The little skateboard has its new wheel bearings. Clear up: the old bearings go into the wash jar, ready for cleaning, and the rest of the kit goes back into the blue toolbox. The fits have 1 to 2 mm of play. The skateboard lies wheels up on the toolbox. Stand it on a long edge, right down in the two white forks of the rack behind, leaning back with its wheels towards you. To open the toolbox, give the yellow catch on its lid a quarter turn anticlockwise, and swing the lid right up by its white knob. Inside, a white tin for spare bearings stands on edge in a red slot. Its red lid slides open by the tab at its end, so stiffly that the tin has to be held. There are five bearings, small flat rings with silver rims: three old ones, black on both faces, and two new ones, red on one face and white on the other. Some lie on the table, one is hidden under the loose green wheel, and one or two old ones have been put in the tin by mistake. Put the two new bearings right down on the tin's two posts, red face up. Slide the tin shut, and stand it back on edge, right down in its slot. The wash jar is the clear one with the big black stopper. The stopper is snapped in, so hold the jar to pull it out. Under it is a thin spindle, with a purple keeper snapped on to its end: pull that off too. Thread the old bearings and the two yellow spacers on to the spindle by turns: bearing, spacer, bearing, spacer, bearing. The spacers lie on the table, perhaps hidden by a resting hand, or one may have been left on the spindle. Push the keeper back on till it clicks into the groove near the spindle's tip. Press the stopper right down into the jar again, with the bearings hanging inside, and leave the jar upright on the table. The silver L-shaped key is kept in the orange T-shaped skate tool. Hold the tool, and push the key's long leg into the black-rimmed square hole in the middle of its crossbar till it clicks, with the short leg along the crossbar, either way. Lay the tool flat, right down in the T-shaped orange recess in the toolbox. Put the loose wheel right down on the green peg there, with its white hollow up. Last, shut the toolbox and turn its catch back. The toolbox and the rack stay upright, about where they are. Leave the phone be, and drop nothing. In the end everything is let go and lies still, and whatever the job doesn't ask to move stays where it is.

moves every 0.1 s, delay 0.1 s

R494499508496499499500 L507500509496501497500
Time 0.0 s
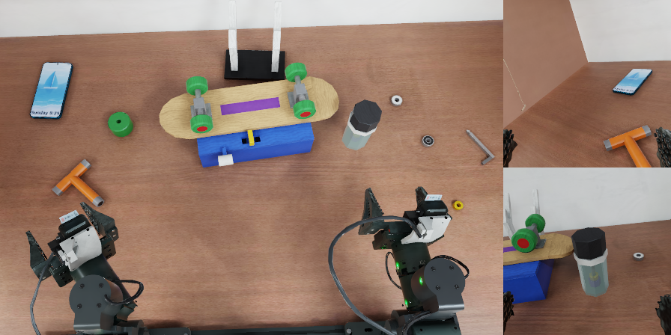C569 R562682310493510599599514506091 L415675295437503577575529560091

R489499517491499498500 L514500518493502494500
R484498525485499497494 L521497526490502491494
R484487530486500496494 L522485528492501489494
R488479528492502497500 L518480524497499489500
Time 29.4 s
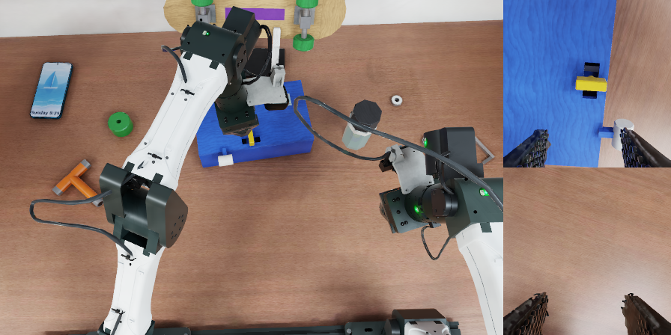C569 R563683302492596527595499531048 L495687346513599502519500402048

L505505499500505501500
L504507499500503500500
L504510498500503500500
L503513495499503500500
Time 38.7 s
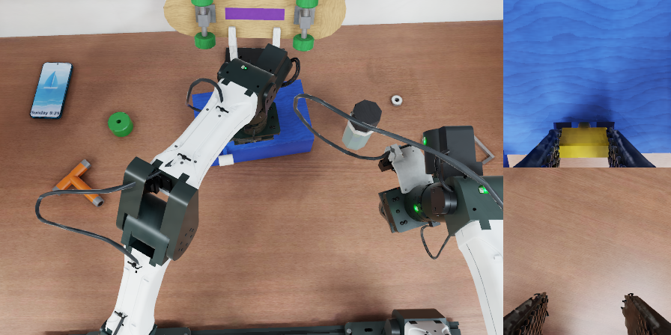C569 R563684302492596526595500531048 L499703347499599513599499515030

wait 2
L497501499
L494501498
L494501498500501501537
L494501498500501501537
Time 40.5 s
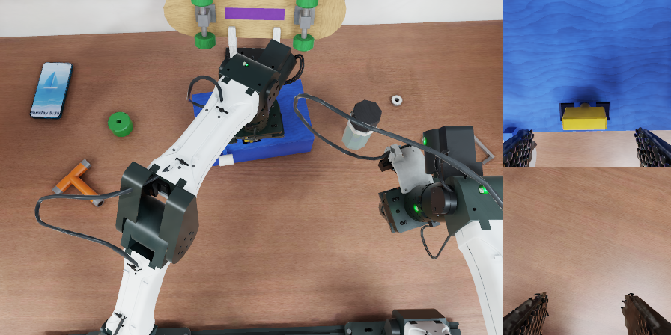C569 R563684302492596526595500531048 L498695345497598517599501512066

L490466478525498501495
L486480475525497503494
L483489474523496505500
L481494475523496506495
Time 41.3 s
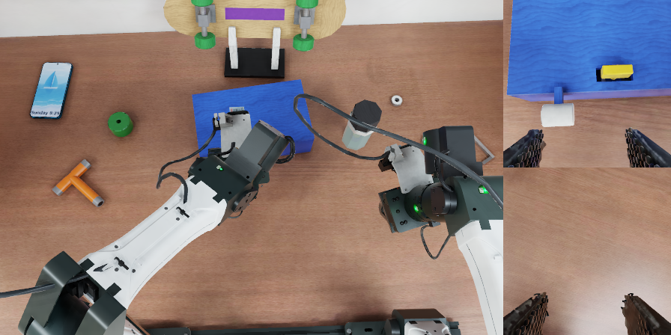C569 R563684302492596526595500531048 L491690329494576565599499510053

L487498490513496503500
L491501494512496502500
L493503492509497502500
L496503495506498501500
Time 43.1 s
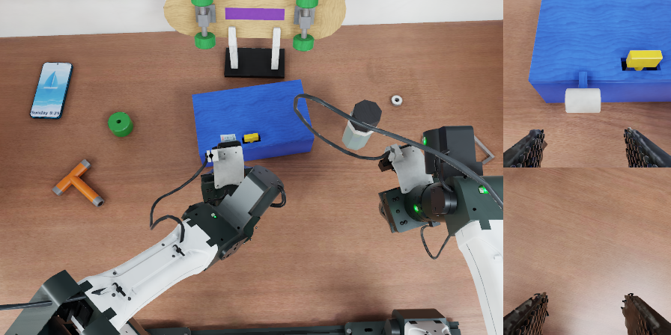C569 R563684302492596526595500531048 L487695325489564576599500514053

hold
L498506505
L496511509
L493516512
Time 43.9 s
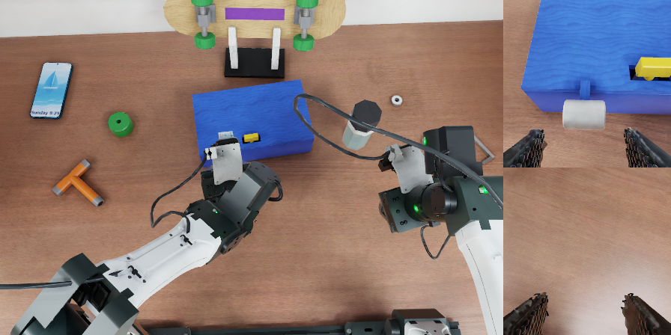C569 R563684302492596526595500531048 L486700330488563577599499517053

L498510510497502501500
L498507508497502501500
L500505508498503500500
L501502510
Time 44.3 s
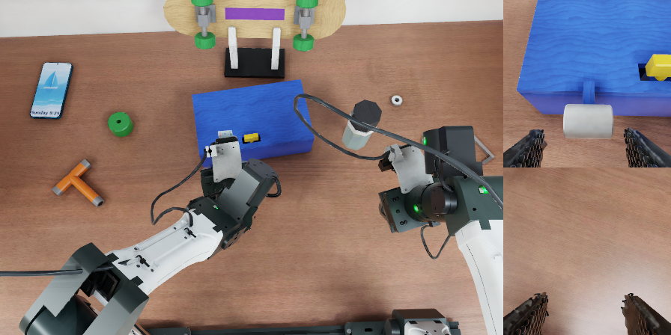C569 R563684302492596526595500531048 L485703332487564576599500517053

L500504510
L500505510
L501503509
L501501507
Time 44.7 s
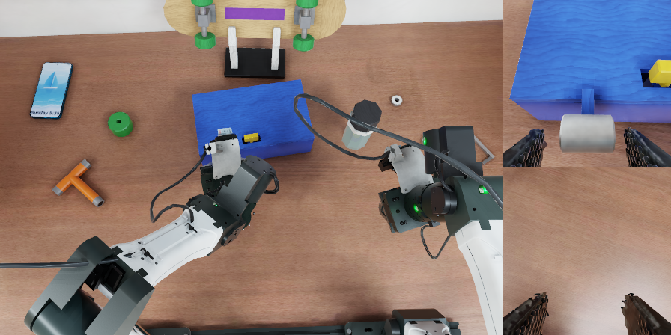C569 R563684302492596526595500531048 L485705334487564576599501517053

L502498506
L502497506
L502497506
L502497506
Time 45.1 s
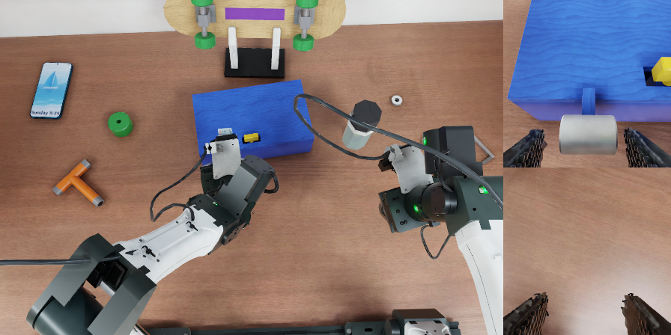C569 R563684302492596526595500531048 L485705334487564575599501516053

L503496505
L504496504
L504495504
L502496503
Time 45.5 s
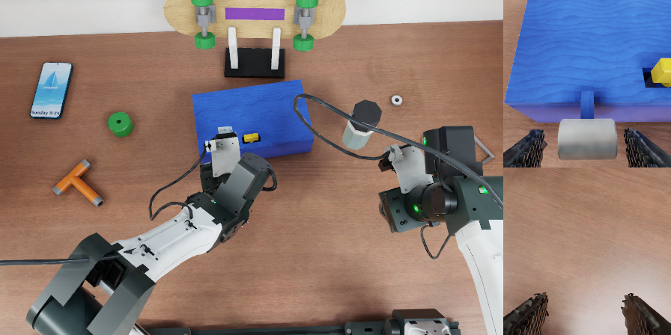C569 R563684302492596526595500531048 L485705335489565575599501514053

L500498502
hold
hold
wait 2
L500500500500499500460
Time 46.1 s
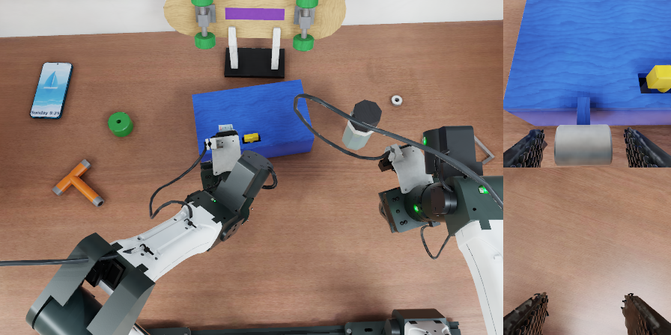C569 R563684302492596526595500531048 L485704335489565575599500514053

L500500500500499500460
L500500500500499500469
L500499500501500500471
L500500500501500500471
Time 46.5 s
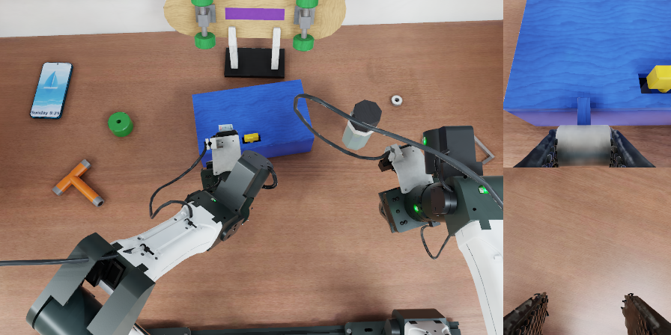C569 R563684302492596526595500531048 L485704335489565575599500514030

L500500500500500500471
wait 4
L503494503502500499490
L506489507503500498490
L505479507503500498490
L504468508503500498490
L502452511503500499490
L499438515504500499490
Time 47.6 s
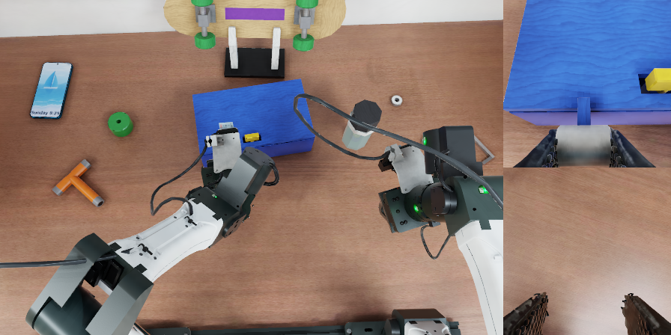C569 R563684302492596526595500531048 L486701335489568573599500515030

L497428524506500500490
L494427531506501500490
L491433540505501500490
L489441545504501501490
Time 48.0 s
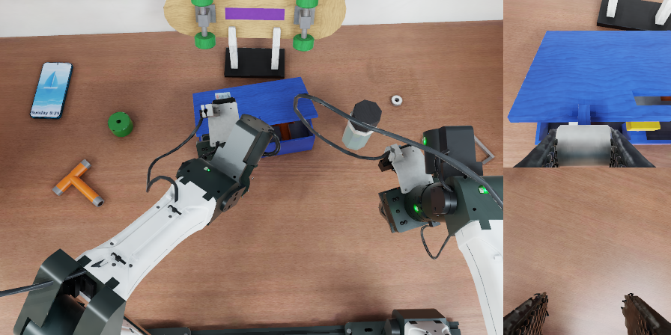C569 R563684302492596526595500531048 L485680345488565575599500516030

L491459543
L492469540
L492477536
L493483536
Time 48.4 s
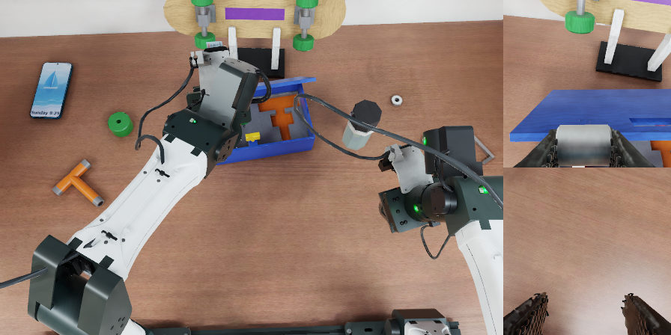C569 R563684302492596526595500531048 L482668359488564576599500515030

L492486538
L493489538
L493493538
L494497535
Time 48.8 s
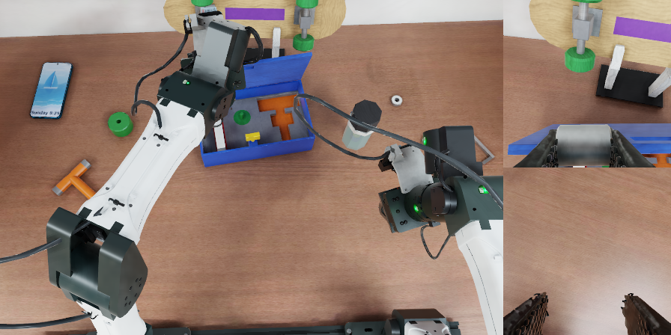C569 R563684302492596526595500531048 L480664373488564576599500515030

L495499530
L497500521
L497501517
L498502515
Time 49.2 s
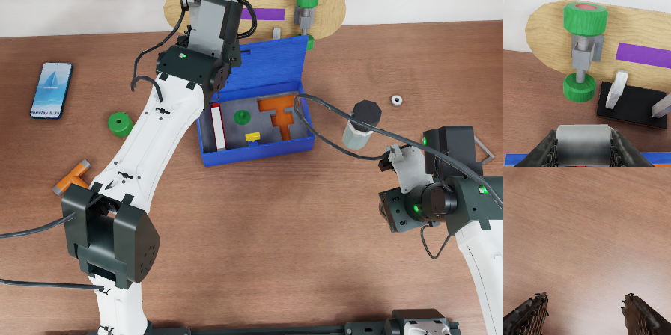C569 R563684302492596526595500531048 L478664382488564576599500516030

L498502514
L499502509
L499501507
L499502507
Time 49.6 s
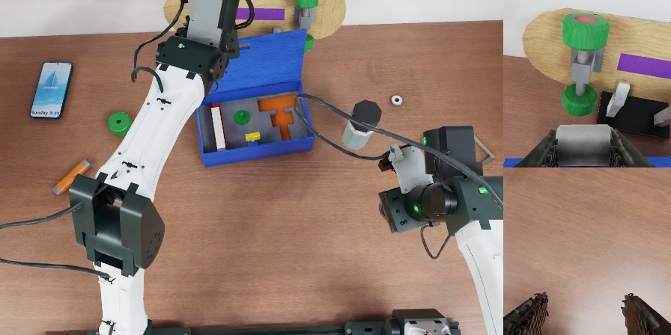C569 R563684302492596526595500531048 L478665386488564576599500516030

L499502508
L499502508
L499502508
L500501505
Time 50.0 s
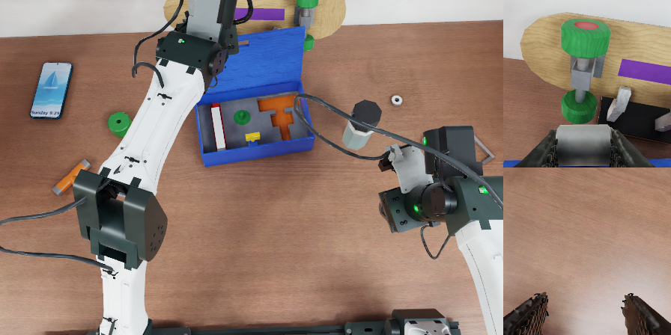C569 R563684302492596526595500531048 L477665388488564576599500516030

L500501502
hold
hold
L501500500499501500527
L500500500500501500527
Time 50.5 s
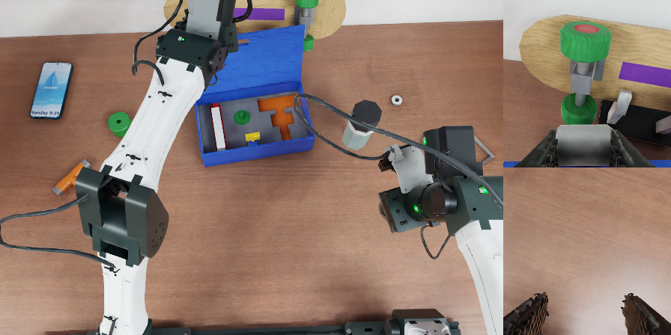C569 R563684302492596526595500531048 L477665389488564576599500516033

L501500500500501500522
hold
L500502499
L500502499
R512503506504499501500 L500495498500501500500
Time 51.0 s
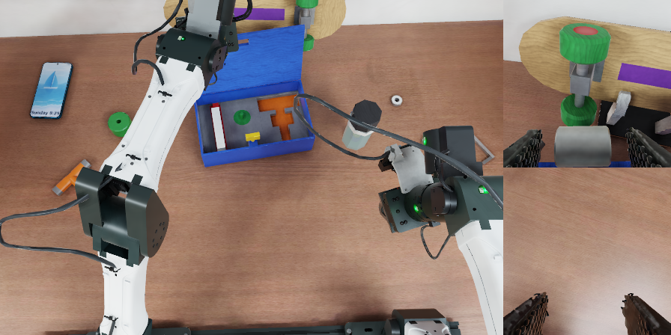C569 R563684302492596526595500531048 L477665389488564576599500515055

R524505512507498503500 L499489497502500499500
R533510515510495504500 L499486496
R533514513510491506500 L498483496503500499500
R530516513510489507500 L498479495504500499500
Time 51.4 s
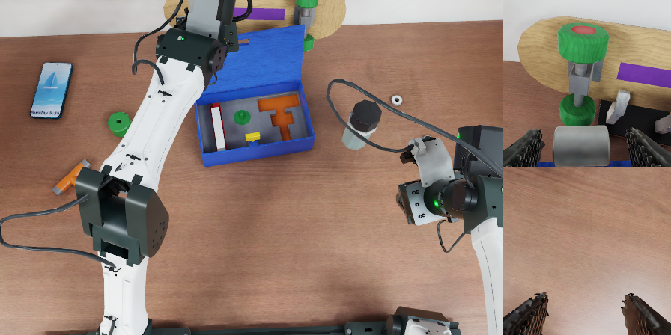C569 R575685308492592537596498527048 L477665389489564576599500515055

R516514508507488506500 L498479495504500499500
R514513508507488506500 L499474488504500499500
R519512512510489507500 L500469482503500498500
R528514515512490508500 L501465476503500498500
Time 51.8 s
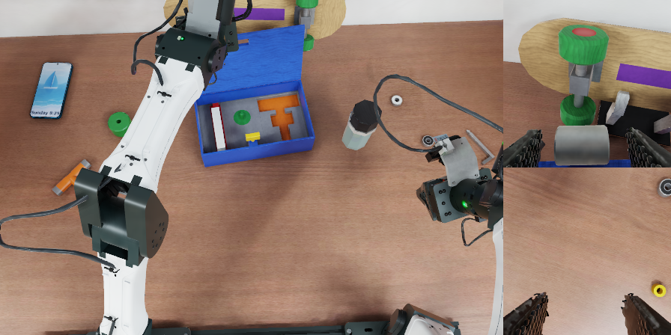C569 R585687313486588545595499532048 L477663388489563577599500515055

R515512509508490507500 L501472480503500499500
R514511510509489507505 L503481472
R519509514512490507505 L506490463
R529509518514491507500 L509490456
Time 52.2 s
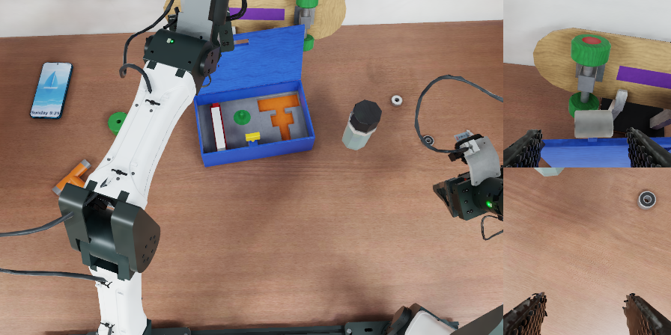C569 R594692316478583551593502537052 L477658381490563577599500514055

R518503515512492505500 L507485467502498498500
R520498518515492504500 L492486471502494498500
R525497521516492505500 L479492471500491498500
R534501523517492506500 L472497468498489498500
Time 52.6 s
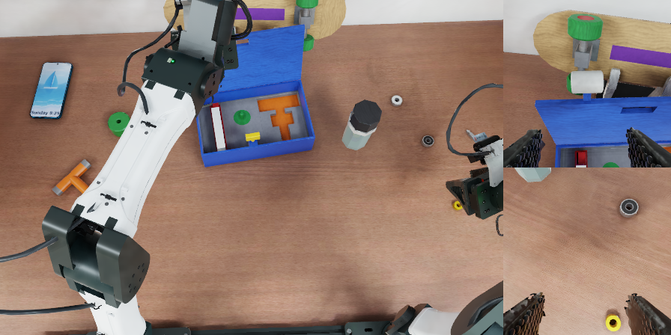C569 R602696319472577557591503541052 L478656373491563577599499513055

R522499517514493505500 L478495475499491498500
R522498517515493504505 L473500478500489498500
R527497520517493504505 L467508476499488498500
R535501522517493506500 L461515474498487498500
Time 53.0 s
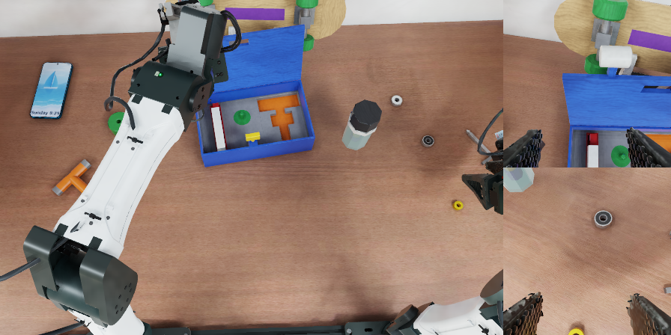C569 R613698325464568564589503546057 L471659365486567573598498520055

R523500516514494505500 L470507481499489498500
R522498516515494504500 L470506480500489498495
R526497518516494505500 L469509477499489498495
R535501520517494506500 L463513473498487498500
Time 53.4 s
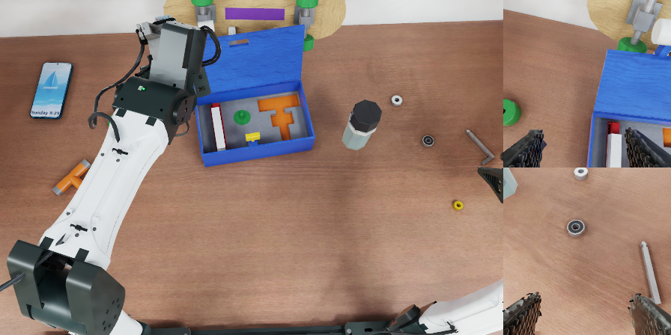C569 R623700331458559570587502550057 L462664359481570569596498529051

R524501513514496505500 L472506480500489498500
R517502511513496503500 L473507480500490498500
R514502510512497503500 L470511477499489498500
R517507511511497503500 L463515473498488498500
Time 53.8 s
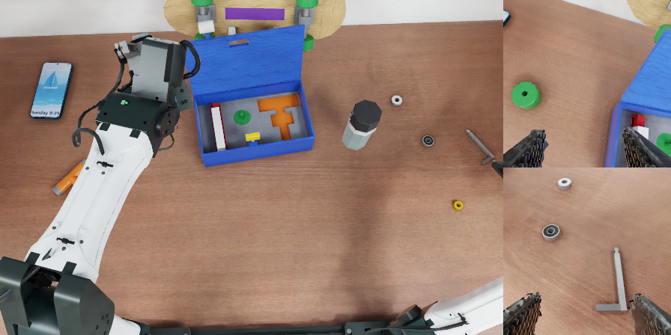C569 R630703334454551573585501553057 L454668355477572565593497536051

R512507506508498503500 L474509480500490498500
R507508503507499502500 L475509480499491498495
R503508502506500501500 L473512478499490498495
R502513501504500502500 L466517474498489497500
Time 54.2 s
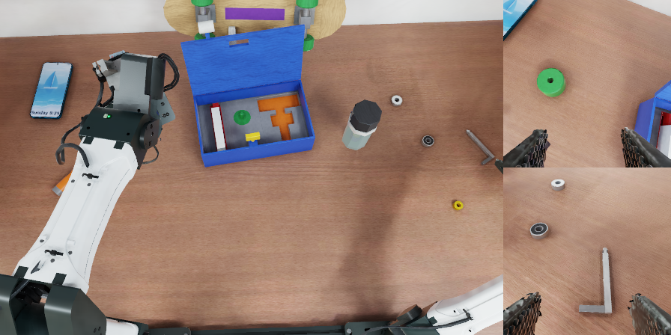C569 R633706336452546575584498555057 L443673348471575559589498546047

R500513499502500503500 L477511480499492498500
R499510498502500504500 L478511480499492497500
R499505498502500503500 L476514478499491497500
R499503498502501503500 L469518473497489497500
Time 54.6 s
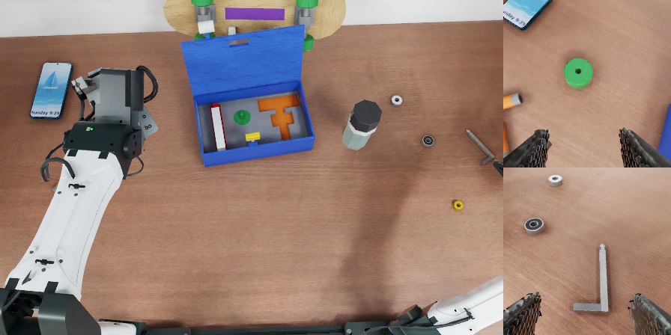C569 R633709337452546574583498555057 L434678342467577554584498554047

R500503498502501503500 L478513479498492497500
R499503498502501503500 L480514480499492497495
R498503498501501503500 L478517478499492497495
R498504498 L472522474498490497500
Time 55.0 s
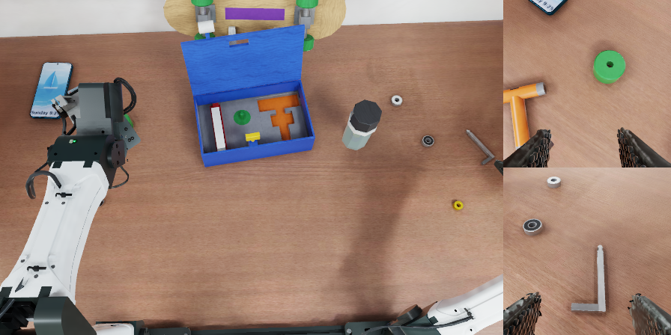C569 R634709336452544576584498555057 L425683337464579549579499561042

R498503499 L478517479498492498500
R499502499 L479517479498493498500
L477519479498493498500
L474522475497492498500
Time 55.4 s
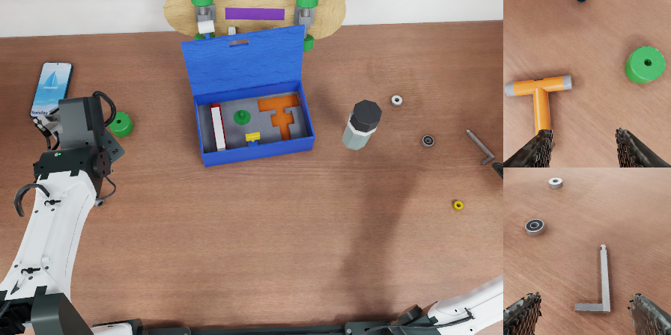C569 R633709336451543576584499555057 L416690331461582543573499569042

L480519479497494498500
L486517483497496499500
L489517486498497499500
L491518486498498499500
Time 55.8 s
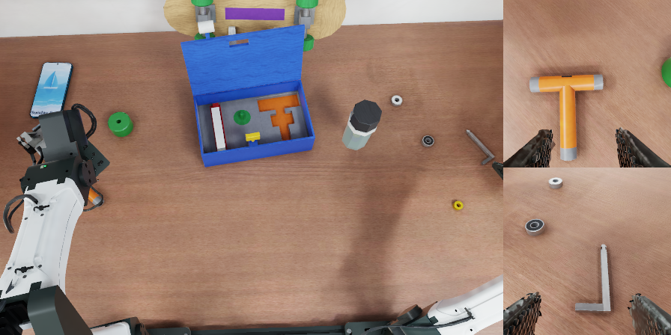C569 R633709336451543576584499555057 L409695327459583539568499573042

L493518487497498499500
L497517490497499499500
L500517492
L501518492497500499500
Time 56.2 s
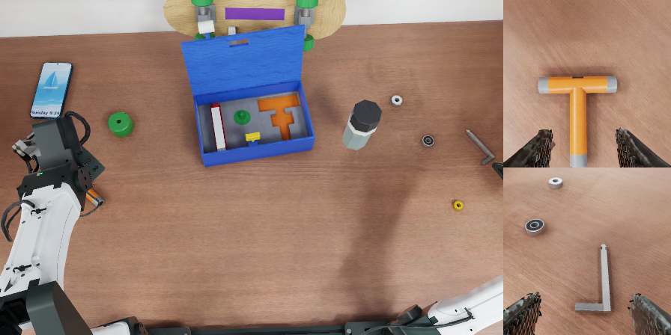C569 R633709336451543576584499555057 L407698326459583538567499575042

L502519492497500499500
L501518493
L501518492497500499500
L502515492497500499500
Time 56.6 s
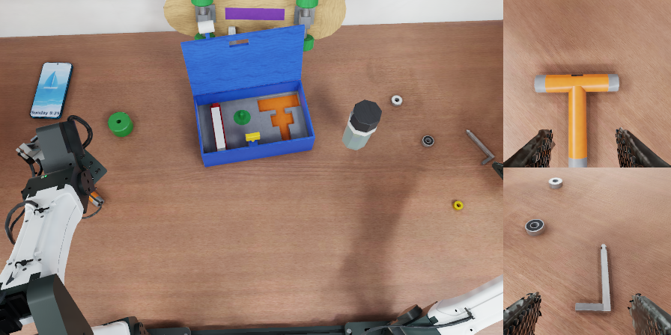C569 R633709336451543576584499554057 L407701325459583538567498574042

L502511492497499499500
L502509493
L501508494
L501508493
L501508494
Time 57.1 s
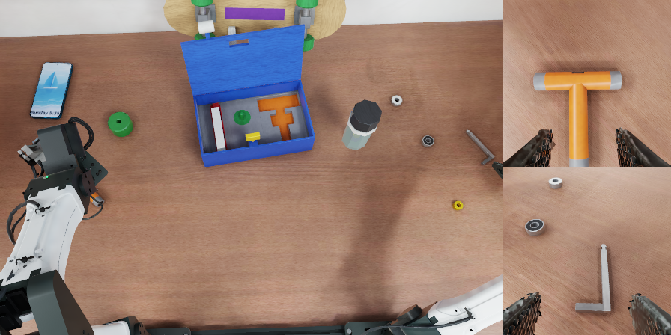C569 R633709336451543576584499554057 L407702325460583538567499574042

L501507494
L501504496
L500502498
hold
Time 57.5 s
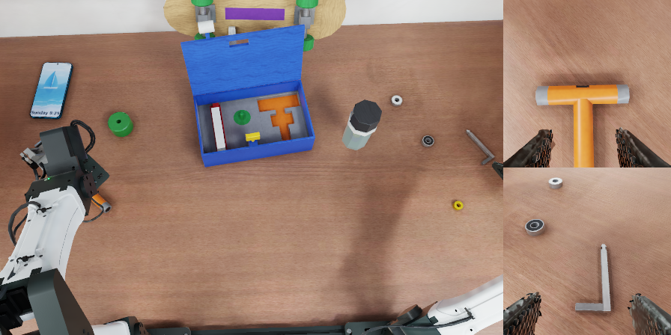C569 R633709336451543576584499554057 L408704324460584536567500574042

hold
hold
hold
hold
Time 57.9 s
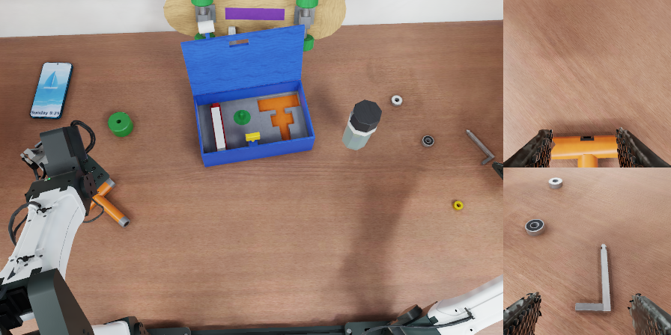C569 R633709336451543576584499554057 L408704324460584536567500575042

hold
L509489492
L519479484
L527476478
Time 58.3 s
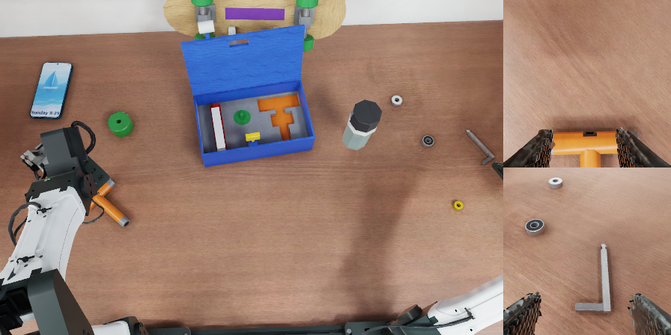C569 R633709336451543576584499554057 L410704320461586532566502575042

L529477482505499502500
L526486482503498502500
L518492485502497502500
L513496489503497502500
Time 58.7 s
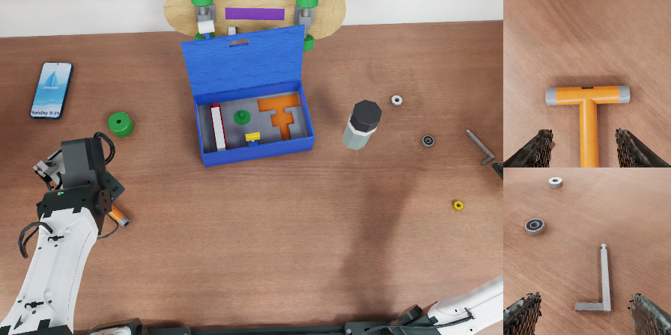C569 R633709336451544576584499554057 L419699314461585534567501575042

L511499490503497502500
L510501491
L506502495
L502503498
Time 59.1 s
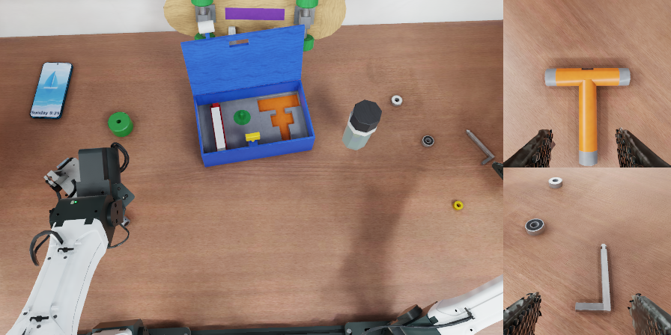C569 R633709336451544576584499554057 L422701311460585534565501576042

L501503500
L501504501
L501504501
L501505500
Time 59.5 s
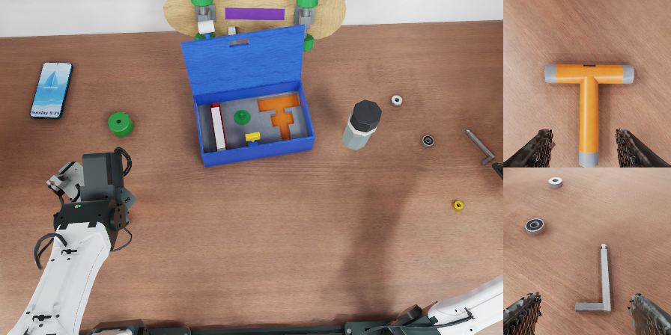C569 R633709336451544576584499554057 L422703311459584535564500577042

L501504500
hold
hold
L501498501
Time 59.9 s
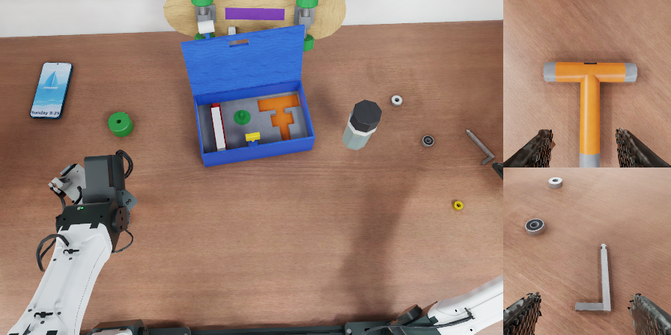C569 R633709336451544576584499554057 L422704310459584535564500577042

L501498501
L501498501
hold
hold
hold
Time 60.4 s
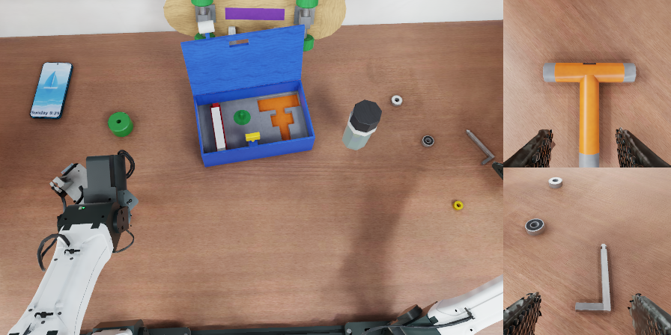C569 R633709336451544576584499554057 L422704311458584535565500576042

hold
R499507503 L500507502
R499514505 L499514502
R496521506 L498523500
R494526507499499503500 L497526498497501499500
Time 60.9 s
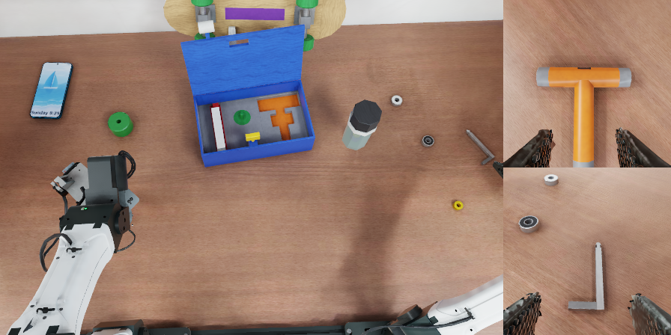C569 R635711337454544577584494554057 L422707312458583537564499576042

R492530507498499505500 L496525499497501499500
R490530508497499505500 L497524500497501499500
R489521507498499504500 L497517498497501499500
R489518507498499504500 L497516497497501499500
